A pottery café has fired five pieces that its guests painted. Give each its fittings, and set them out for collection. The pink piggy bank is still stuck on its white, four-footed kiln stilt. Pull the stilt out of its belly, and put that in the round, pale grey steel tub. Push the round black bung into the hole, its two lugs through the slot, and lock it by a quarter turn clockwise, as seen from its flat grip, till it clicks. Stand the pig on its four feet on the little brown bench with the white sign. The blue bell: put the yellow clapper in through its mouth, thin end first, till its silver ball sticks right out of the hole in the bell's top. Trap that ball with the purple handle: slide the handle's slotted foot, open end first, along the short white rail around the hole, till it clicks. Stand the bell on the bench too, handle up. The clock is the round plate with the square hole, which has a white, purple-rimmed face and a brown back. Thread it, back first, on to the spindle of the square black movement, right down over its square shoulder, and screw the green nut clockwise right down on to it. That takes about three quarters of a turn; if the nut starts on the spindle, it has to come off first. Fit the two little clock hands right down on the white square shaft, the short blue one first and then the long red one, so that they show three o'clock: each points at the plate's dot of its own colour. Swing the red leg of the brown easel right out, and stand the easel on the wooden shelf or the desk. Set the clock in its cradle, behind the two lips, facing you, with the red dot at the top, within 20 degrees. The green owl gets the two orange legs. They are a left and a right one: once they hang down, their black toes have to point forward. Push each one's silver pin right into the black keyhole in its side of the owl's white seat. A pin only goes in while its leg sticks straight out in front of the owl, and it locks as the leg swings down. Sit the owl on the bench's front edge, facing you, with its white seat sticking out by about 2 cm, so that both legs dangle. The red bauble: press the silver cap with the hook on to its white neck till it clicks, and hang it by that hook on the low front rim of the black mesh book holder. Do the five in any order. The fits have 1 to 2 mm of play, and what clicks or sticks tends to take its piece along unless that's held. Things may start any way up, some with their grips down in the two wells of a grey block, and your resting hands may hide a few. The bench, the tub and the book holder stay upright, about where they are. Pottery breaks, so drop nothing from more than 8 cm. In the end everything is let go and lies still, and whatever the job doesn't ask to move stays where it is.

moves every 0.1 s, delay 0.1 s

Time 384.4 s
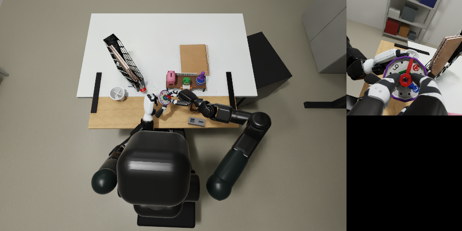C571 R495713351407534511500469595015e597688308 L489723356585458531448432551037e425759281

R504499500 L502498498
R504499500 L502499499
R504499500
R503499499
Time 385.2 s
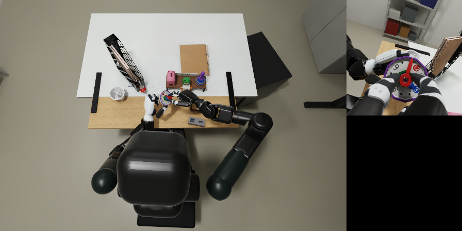C571 R496712350406534511500469595015e599687307 L491722355586457529448431551037e425759281

R503500501
R503500501
R504500500505495497491 L498501501
R506501500510489495491
R505501501502499498491 L498501501
R503499502491511503491 L498501502
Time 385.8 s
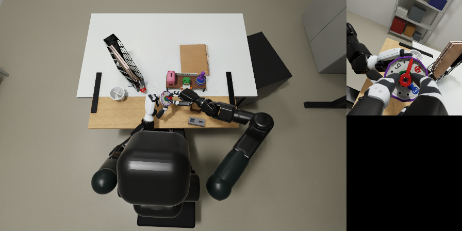C571 R497712349407537506491464593015e599686307 L491722354586458528449431552037e425759281

R500498500488514505491 L498500501
R497500497488513504491
R498501498498502500491
R499500499509490497491
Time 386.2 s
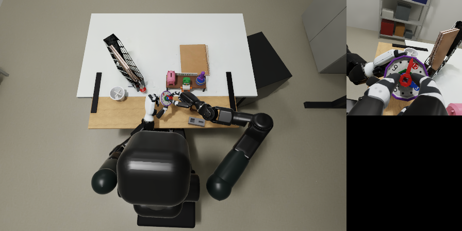C571 R497712350407534516507475597015e599687307 L491722354586457529449431552037e425759281

R500502501510488496491e499491501
R500502502508491497491e497492503
R499500501501499499491
R498500500494506502491
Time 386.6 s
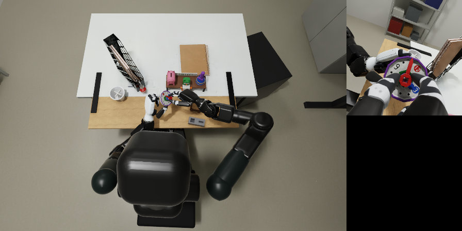C571 R497713350407536508495466594015e599686307 L491723355586458529449431552037e425759281

R499500500496505502491
hold
hold
hold
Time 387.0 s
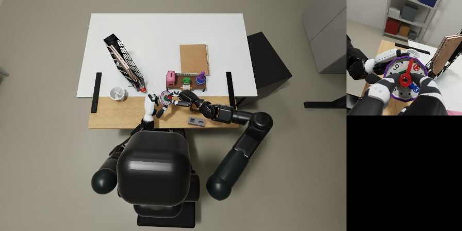C571 R497713350407534511500470595015e598686307 L491723355586458529449431552037e425759281

R503499499499500499491
R506498498499500497491
R508497498499500496491
R505497499
R501500501
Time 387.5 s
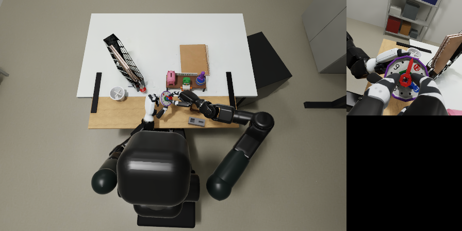C571 R497712349408537510499471596015e599685307 L491722354586457528449431552037e425759281

R498502502
R497504502
R497505503
R495507502
R494508501
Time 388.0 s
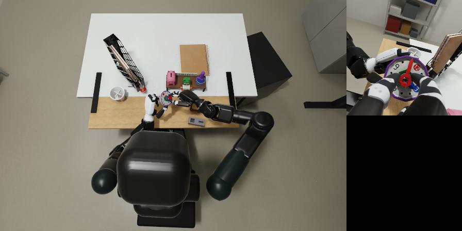C571 R496713350408537511499471596015e598684308 L491723355586458529449431552037e425759281

R494509500e492499506
R494510500e492499506 L501498498
R500500500500500500491 L502496497
R500500500 L503495497
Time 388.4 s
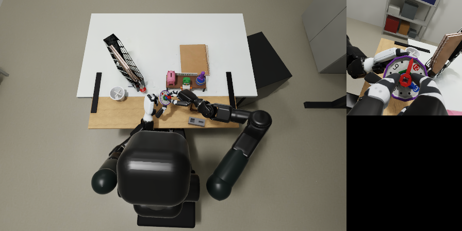C571 R495713351407536512500469595015e597684309 L489723356585458531448432552037e425759281

R501501501 L503496497
R502501500 L503497498
R502501499 L503497498
R503501500 L503498498
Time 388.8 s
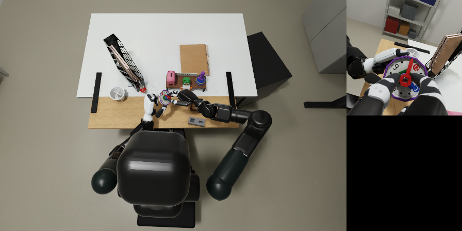C571 R495713351407536511500469595015e597684309 L490723356585458531448432551037e425759281

R503500500 L502499498
R503500500 L501499499
R503500500
R503500500
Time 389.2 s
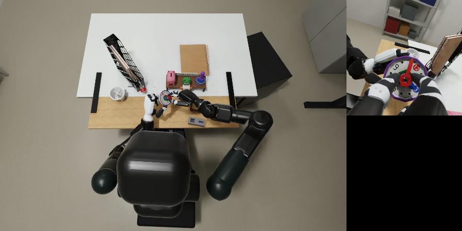C571 R496712351407535511500469595015e597684308 L490722355586458530448432552037e425759281

R503500500
R502500500
R502499500
R502500500 L499502501
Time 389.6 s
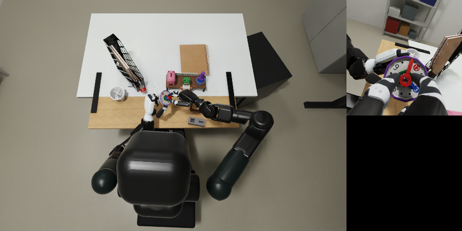C571 R496712350407535511500470595015e598683308 L491722355586457529448431552037e425759281

R502500501
R502500501 L499502501
R502500501 L499501501
L499501501
L499502501
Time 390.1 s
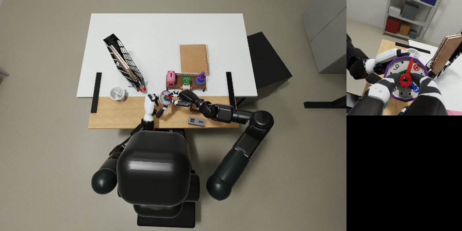C571 R496712350407536511500470595015e598683308 L491722355586457529448431551037e425759281

L499501501
R501500498495505501491
R500500496490510503491
R503501498500502500491
R504502499510491497491
R502503499512486496491
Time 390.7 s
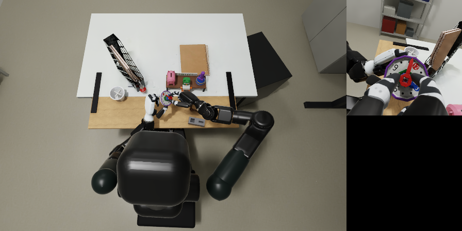C571 R497712350408536512501471596015e598683308 L491722354586458528449431552037e425759281

R499503499512486496491 L498501501
R497502500501498499491
R496501499491509503491
R496500499490511504491
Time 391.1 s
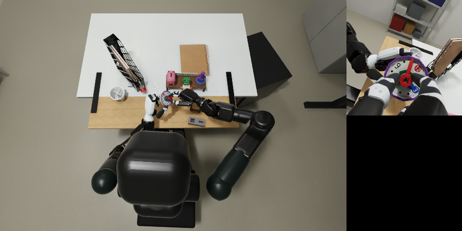C571 R497712350408538510497468595015e598683308 L491723354586458529449431552037e425759281

R496500499492509504491
R498502501499501501491
R499504500506493498491e497495502
R499504499504494498491e497494502
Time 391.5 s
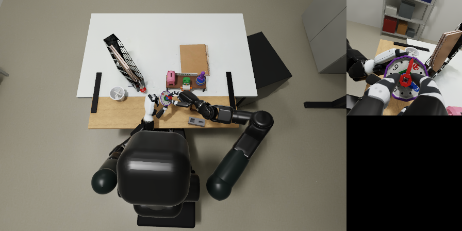C571 R496713350407536512501470596015e598683308 L491723354586458529449431552037e425759281

R499502500
R498501499
R498502499
R499502498
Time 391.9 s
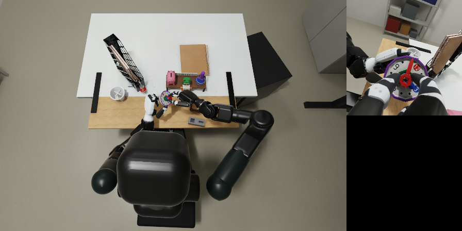C571 R496713350408537511499469595015e598682308 L491723355586458529449431552037e425759281

R499502498
R499502499
R499501499
R502498497
R505495496
R507493498
R507493499
R506494499 L499502501
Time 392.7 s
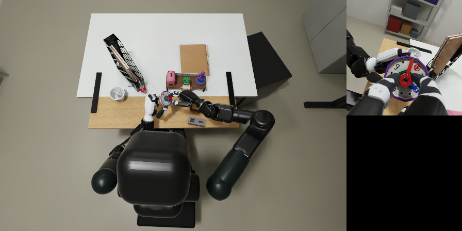C571 R497712349408537510498469595015e598681308 L491722354586458528449431552037e425759281

R504495500 L499502501
R503495501 L499503502
R502496501 L500502501
R502496501 L499502501
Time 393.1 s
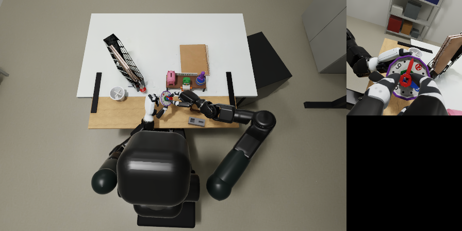C571 R498712349408538509497470595015e599681307 L491722354586457528449431552037e425759281

R502496502
R502496502
R501496501
R501496501
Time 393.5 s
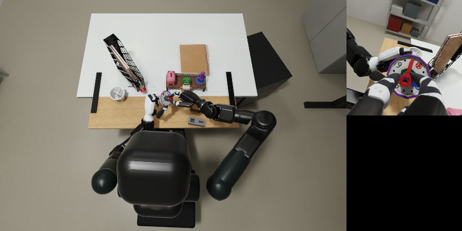C571 R498712349408538509498471596015e599681307 L491722354586457528449431552037e425759281

R500497501
R500498501
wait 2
R499499503500501502491
R498499506
R497501504
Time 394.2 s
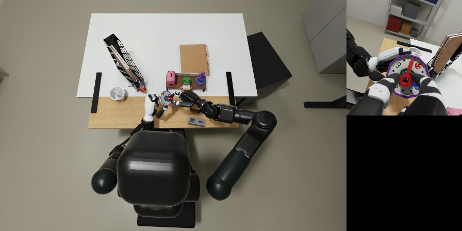C571 R498711349408537510499470595015e599681307 L491722354586457528449431552037e425759281

R497504502500501500491
R496506501
R495507501
R494508501
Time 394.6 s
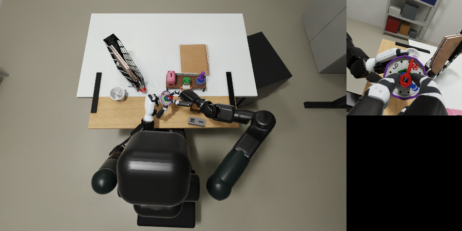C571 R498711350407536511500470595015e598681308 L491722354586457528449431552037e425759281

R494507501
R494508501
R494508502
R500500500 L501499499
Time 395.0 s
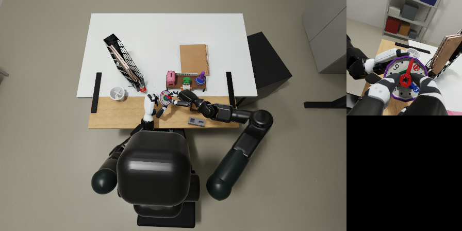C571 R496712351407535511500470595015e597682309 L490723355586458530448432551037e425759281

R500500500 L502498498
L503497498
R500503500 L502498498
R502502499506494498491 L502498498
R504501499512488496491 L502498498
R505502502502498499491
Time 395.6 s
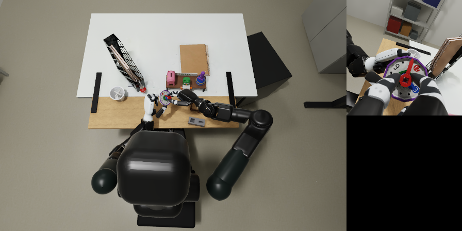C571 R496712350407536508494464593015e597683309 L490722355586457530448432551037e425759281

R504503503491510502491
R500503502488514503491
R497502500488513504491
R496503499498501500491
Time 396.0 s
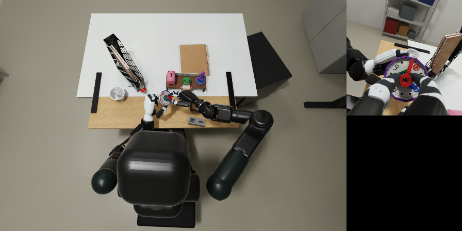C571 R496712350407534515507476597015e597683309 L490722355586458529448432552037e425759281

R496504498509490496491
R497505500510489496491
R498506500508491497491
R497506500500499499491
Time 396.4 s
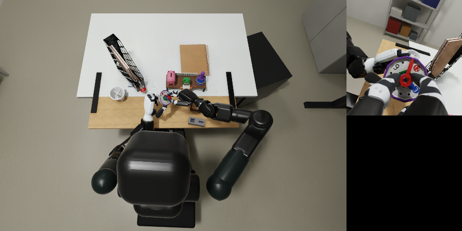C571 R496712350407535509496465594015e597683309 L490722355585457530448432551037e425759281

R497506501493506501491 L502501499
R497505499495504501491 L502500499
R498505498 L502500498
R498505498 L503500498
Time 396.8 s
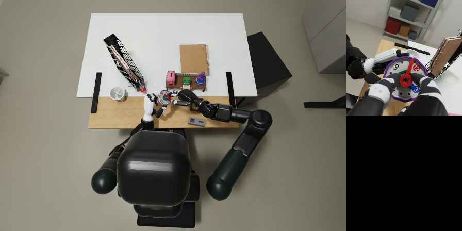C571 R495712351407535511499468595015e597683309 L490722355585457531448432551037e425759281

R498505498 L503500498
R498505498 L502500498
R498504498 L502499498
R498504498 L502499498
R498505499 L502500498
R502501498 L502499498
R505497497 L502500498
R507495498 L502500499
R507494498
R505495500 L498500502
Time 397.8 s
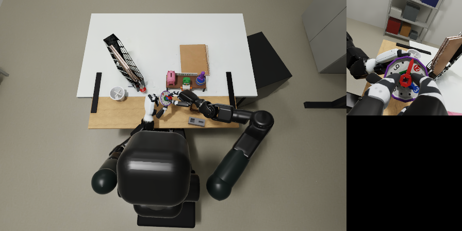C571 R496712350407535510498469595014e598683308 L491722354586457529449431552037e425759281

R503497500 L497501502
R501498500 L497502503
L497502503
L497502503
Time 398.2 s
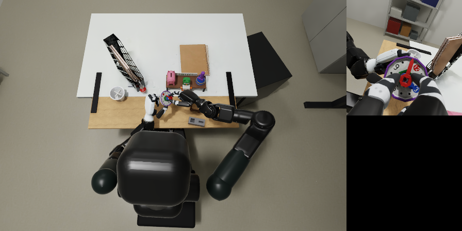C571 R497711349407535510498469595014e598682307 L491722354586457528449431551037e425759281

L498502502
L499502502
L499502501
hold
R499501499500501498491
R498501498500501496491
R497501500
R496502501
R496505502
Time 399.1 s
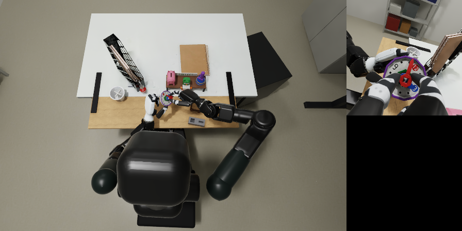C571 R497711350408538511499469595014e598680308 L491722354586457528449431552037e425759281

R495506501
R494507501
R500500500
R500500500
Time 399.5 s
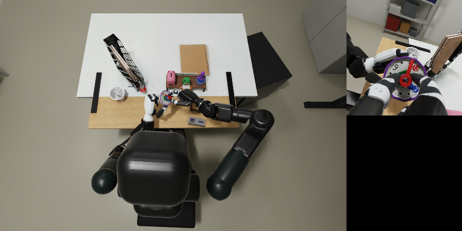C571 R496712350408538511499469595014e597681308 L490722355586458530448431551037e425759281

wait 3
R502499498
R505496496
R504497498496506502492
R501500500492512505492
R498500498492513506492
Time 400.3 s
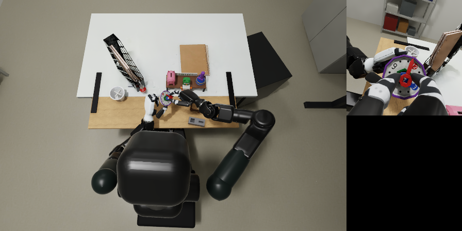C571 R497711351408537516505473596014e598681308 L491722354586458529449431552037e425759281

R498503496491512505492e493499505
R498502496491512505492e490495507
R496498497492512505492
R495494497493512506492
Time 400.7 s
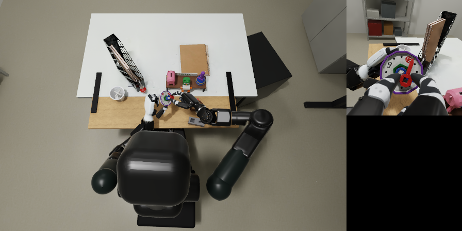C571 R499712352411533531528487595014e596681309 L491722354586458529449431552037e425759281

R495499496492512505492
R496501496495506503492e489496507
R495502495e493493504
R498498499
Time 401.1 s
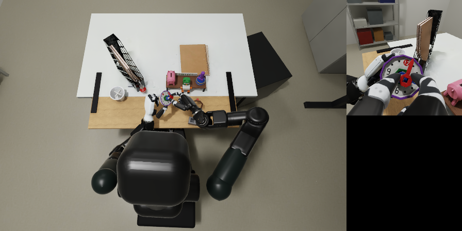C571 R498712351413530539540497591014e593682312 L491722354586458529449431552037e425759281

R499497500
hold
hold
R498498498502501500492
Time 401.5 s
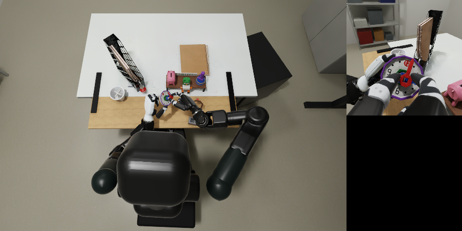C571 R498711351413530539540496592014e592681312 L491722354586458529449431551037e425759281

R497498496504501500492
R496500495503499500492
R498502497
R500502499e498496501
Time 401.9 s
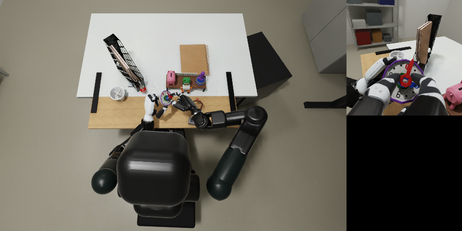C571 R497710351413528541541493591014e591681313 L491722354586458529449431551037e425759281

R500502500e498496501
hold
R499498500
hold
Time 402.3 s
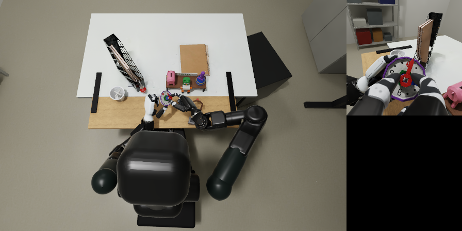C571 R497711350413529541541493591014e591681313 L491722354586458529449431551037e425759281

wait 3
R501500502500501499492
R502501504
R501502503
R499503502
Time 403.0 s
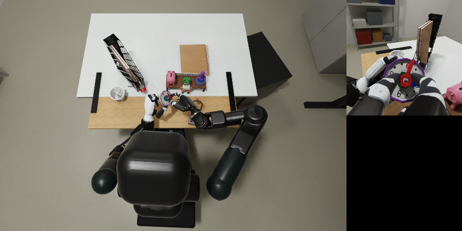C571 R497710350413528541540493591014e591680313 L491722354586458529449431551037e425759281

R498505501e494496504
R497507501e492497504
R495504502
R495505501
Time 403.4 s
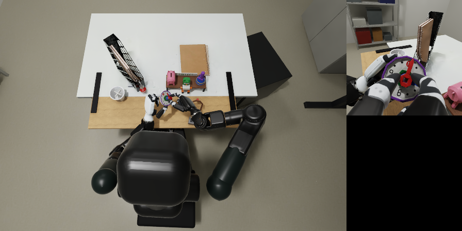C571 R496712351413529541541493591014e589680314 L491722354586458529449431552037e425759281

R495505501
R495506501
R496504501
R500500500
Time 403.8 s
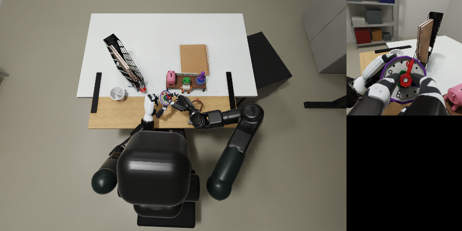C571 R495713352414529541541492591014e588680315 L490722355585457530448432551037e425759281

R500500500
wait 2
R500502499
R500502500500500500533
R500502500500500500533
R500501500500500500517
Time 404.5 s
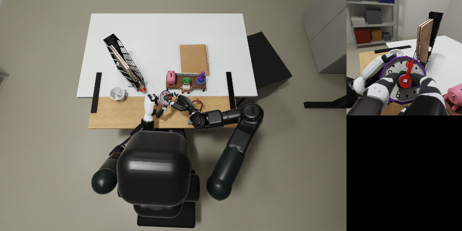C571 R494713352414529541541492591030e587680315 L491722354586457528449431552037e425759281

R500500500500500500506 L498500502
R500500500500500500505 L498501502
L498501502
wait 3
R504480501501499499500
R508460502
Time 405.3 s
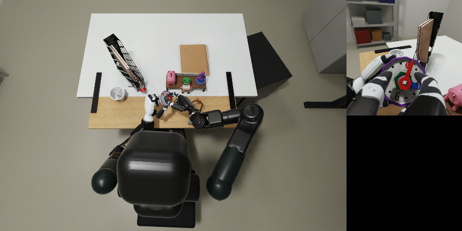C571 R494713351413530540540493591033e588679314 L491722354586457528449431552037e425759281

R525467500513492493540
R542486496524484486540
R549515497524485482535 L502510510491506504490
R545523498523487483522 L504519519481511507490
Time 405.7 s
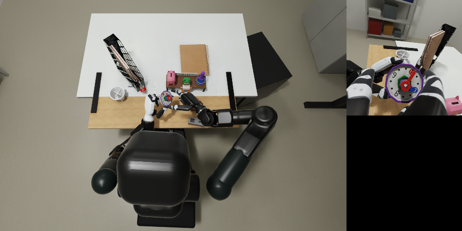C571 R501706347411534529518469593074e596671308 L492723355587459528450433555037e424759282

R531529496522485483511 L505527516476515509490
R521533493522484483500 L506530510475518509490
R508536492523483484500 L506531502474520510490
R498540490523481484500 L505529495475520510490
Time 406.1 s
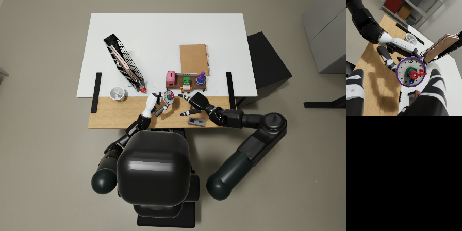C571 R511719344416550522480435574088e603672302 L495737360597481515478458588037e416755286

R487543489521481484500 L503523485476521508490
R480545489520482485500 L501521479476522507490
R474539491515486489500 L498515473478523507490
R471534493510489492500 L495511469479523506490
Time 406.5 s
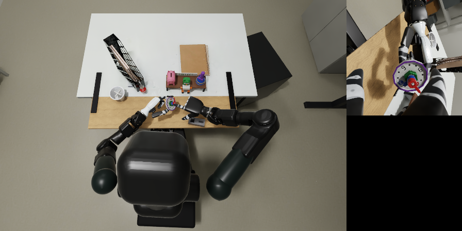C571 R507735340425563518450427546088e597677308 L497747352599493487512492599037e408750290

R474523496505493497500e479521514 L493505471483520504490e483488505
R478515498e486520509 L492502474486516503490e487491503
R489510498 L494499481490511502490
R496506498 L494497486493508501490
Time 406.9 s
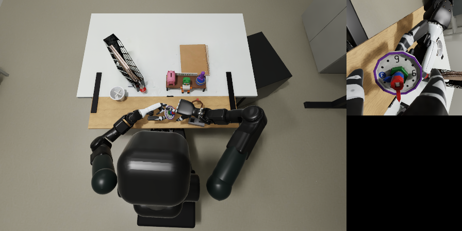C571 R498742340425565516445427540088e590682313 L495749341593492465536514592037e402746292

L497498493497504500490
L498499498
hold
hold
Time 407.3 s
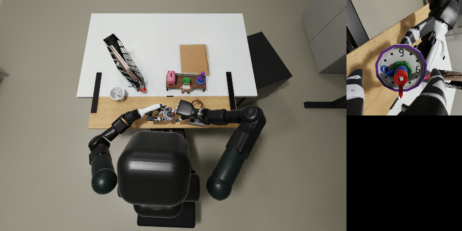C571 R498742340425565516445427540089e590684314 L494748339592492463538517591037e401745293

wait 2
R496503501500501500500
R494505503
R493506502500501499500
R492506500
R492505500
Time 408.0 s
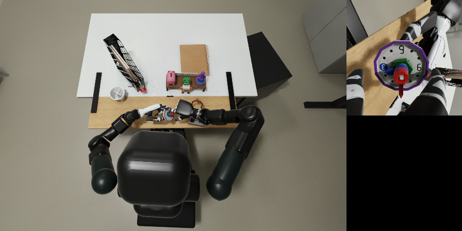C571 R497744341426565518445427540089e589685314 L494748339592492462538517591037e401745293

R493504500
R494504500
R494504500
R496503500500500500460
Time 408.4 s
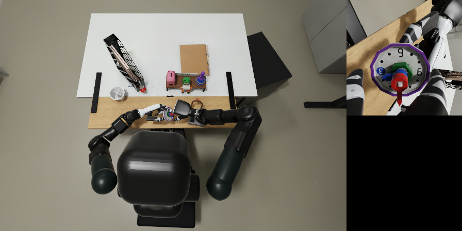C571 R495746342427565518444427539089e587686316 L494748339592492462538517591037e400745293

R498501500500501500460
R499500500500501500460e502504499
R499501499499500500460
R501501499499500500460
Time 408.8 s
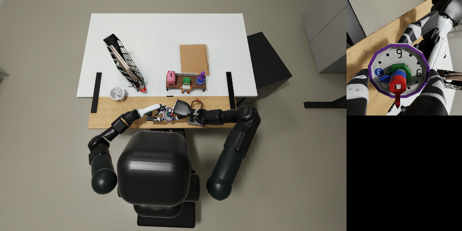C571 R494746342427565519445427539079e586687316 L493748339592492462539517591037e400745292

R501501500
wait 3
L501500500500500500525
L501500500500500500525
L501500500500500500519
